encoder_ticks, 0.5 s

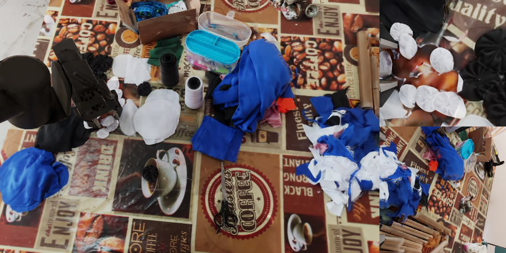R joints 23 -21 -63 -153 11 74 95, 252 -436 216, 73 31 -61, 38 -93 -1, 107. L joints 88 129 68 -103 169 6 67, 436 205 21, 1 0 -100, 49 -87 0, 45. Camera 153 3 711, 35 -1 -94, -1 -100 0
2305,1805,1327,310,2175,2893,3123,107,3047,3512,2821,881,3969,2122,2815,45

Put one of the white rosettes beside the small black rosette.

2305,1805,1327,310,2175,2893,3123,107,3079,3499,2873,877,3963,2128,2851,21
